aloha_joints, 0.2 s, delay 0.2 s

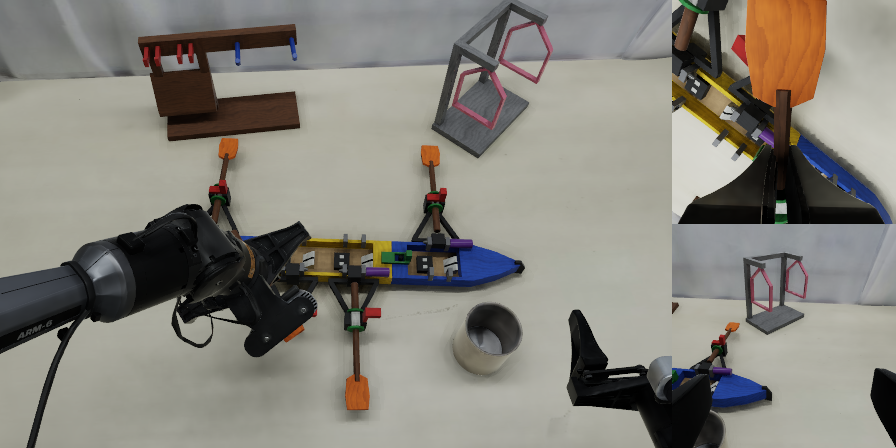R joints 4 1 -1 -6 18 2, 181 -299 205, 97 1 -23, 3 -100 8, 100. L joints -40 96 -52 13 32 94, 280 83 105, 35 -14 -93, -48 82 -30, 7. Camera -12 7 713, 52 -2 -85, -2 -100 2
[-0.699, 1.669, -0.916, 0.233, 0.559, 1.647, 0.07, 0.071, 0.010, -0.011, -0.102, 0.322, 0.038, 1.00]

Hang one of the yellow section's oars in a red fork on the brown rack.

[-0.572, 1.610, -0.878, 0.108, 0.425, 1.523, 0.00, 0.071, 0.010, -0.011, -0.102, 0.322, 0.038, 1.00]
